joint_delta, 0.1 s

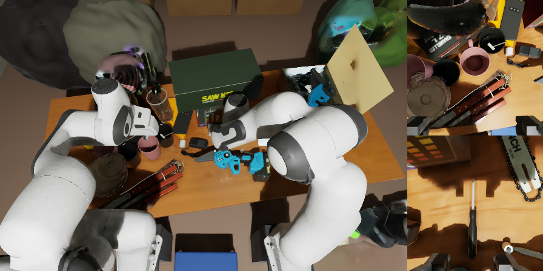R joints 33 17 -5 -140 7 156 66, 432 -81 98, -2 1 -100, 0 -100 -1, 40. L joints -1 -39 -1 -160 -1 120 44, 322 293 315, -2 0 -100, 0 -100 0, 78. Camera -97 20 1119, 47 2 -88, 1 -100 -2

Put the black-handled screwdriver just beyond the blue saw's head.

R513428484459466473531502
